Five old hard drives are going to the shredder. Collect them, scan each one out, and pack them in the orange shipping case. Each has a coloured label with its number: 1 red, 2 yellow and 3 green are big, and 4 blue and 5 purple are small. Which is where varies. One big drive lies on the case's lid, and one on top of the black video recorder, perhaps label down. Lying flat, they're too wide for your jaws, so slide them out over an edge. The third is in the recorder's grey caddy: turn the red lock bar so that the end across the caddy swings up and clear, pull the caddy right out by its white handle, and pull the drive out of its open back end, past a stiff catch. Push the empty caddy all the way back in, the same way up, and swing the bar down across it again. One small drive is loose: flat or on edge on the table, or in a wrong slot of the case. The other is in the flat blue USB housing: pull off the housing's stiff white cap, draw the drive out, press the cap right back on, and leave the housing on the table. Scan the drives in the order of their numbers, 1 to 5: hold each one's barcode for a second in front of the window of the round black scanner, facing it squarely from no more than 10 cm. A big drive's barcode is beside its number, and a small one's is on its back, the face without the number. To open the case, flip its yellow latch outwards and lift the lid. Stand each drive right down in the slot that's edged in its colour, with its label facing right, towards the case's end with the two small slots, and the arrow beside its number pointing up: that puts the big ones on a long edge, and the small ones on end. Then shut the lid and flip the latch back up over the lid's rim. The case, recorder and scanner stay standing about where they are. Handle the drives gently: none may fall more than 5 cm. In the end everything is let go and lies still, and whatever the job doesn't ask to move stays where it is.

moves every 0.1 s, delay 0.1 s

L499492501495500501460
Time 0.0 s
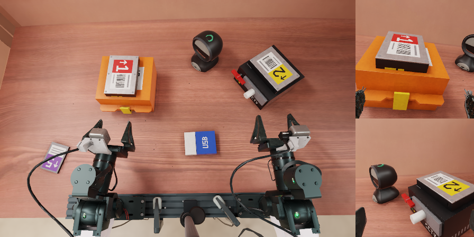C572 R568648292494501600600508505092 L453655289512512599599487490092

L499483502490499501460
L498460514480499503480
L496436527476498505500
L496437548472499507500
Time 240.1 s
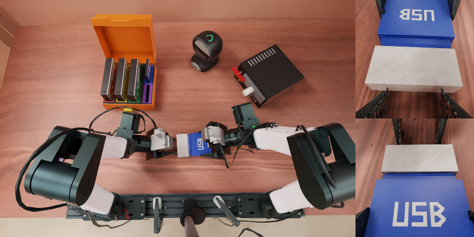C572 R520694281419558494493501600082 L496696279584554503505498400050

R500498503 L501496502
R500499503 L501496502
R500500503 L501496502
R500500503 L501496502
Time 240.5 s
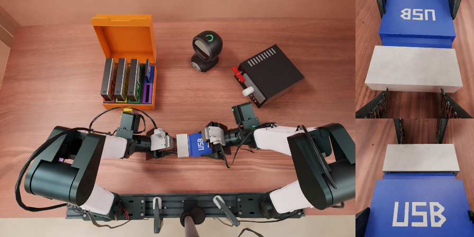C572 R520694281419558494493501600082 L496696279584554503505498400050

R500500503 L501496502
R500500503 L501497502
R500500503 L501498502
R500500502
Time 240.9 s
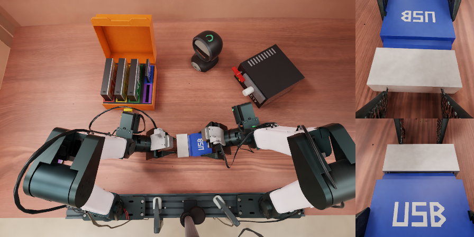C572 R520694281419558494493501600082 L496695279584554504505498400050

R500500502
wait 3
L502500500
L503500500
L504501499
L506502498
L507505495497499501500
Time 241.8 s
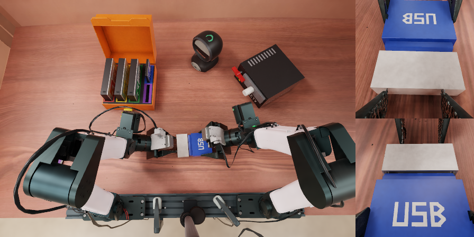C572 R521694281419558494493501600082 L497695280585553505505502400050

L506508493495499502500
L505509492494498503500
L505510493495498503500
L504508494496498503500
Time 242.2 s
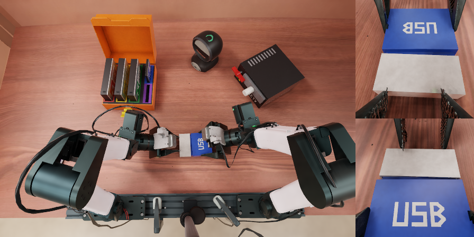C572 R521694281419558494493501600082 L500694280585552505504503400050

L501506496496498502500
L500507495496498502500
L500507495497498502500
L499507495497499503500
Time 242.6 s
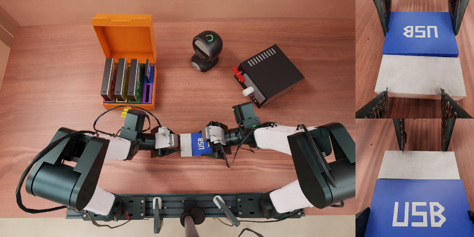C572 R521694282419558494494501600082 L500693281586551506505502400050

L499508493497499503500
L499507494497499503500
L499507494498499503500
L499507494498499503500
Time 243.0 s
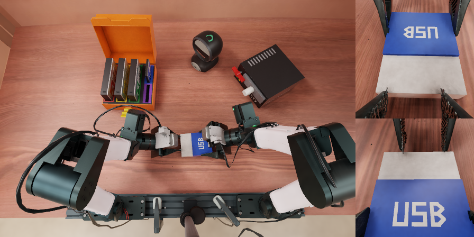C572 R521694282419558494494501600082 L500693281585552506506502400050

L499507494497499502500
L499507495497499502500
L499507495497500502500
L499507495497500502500
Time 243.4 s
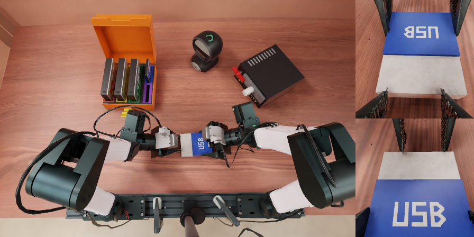C572 R521694282419558494494501600082 L500693281585552506506502400050

R497499499500499500490 L502502501499500501500
R494499498500498501490 L505498507501501500500
R491496500501498502490 L509496508
R487494501502497503490 L512494510502502498500
R488496500502498503490 L511497505500502499500
R489496498501497503490 L510500498499503499500
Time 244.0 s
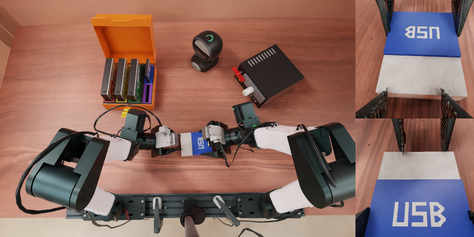C572 R521694282419558495495501600082 L500693282585553507507502400050

R489496497501497503490 L510500498499503499500
R489496497501497503490 L510500497499503498500
R490496499501497502490 L509497502500503498500
R491495501502497502490 L507495505501502498500
R493495503502498502490 L504497504500502499500
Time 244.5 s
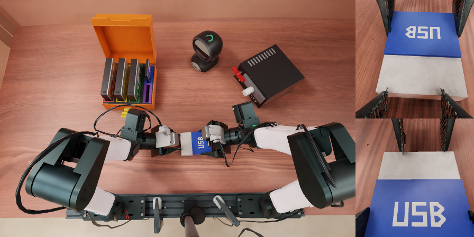C572 R521694282419558495495501600082 L500693282585553507508502400050

R495496504502498501490 L502498502
R496496504 L500499500500501500500
R496496505 L500499500
R498498502 L500501498
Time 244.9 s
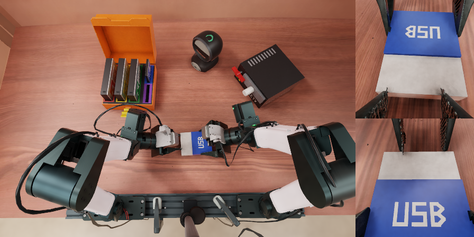C572 R521694283419558495494501600082 L500693282584553507508501400050

R499499499501499501490 L500503497499502500500
R500501497 L500505496
R500501497 L500504496
R500501497 L500504496
R500501497 L500504496
R500501497 L500504496
R500501497 L500504496
R500501497 L500504496
R500501497 L500504496
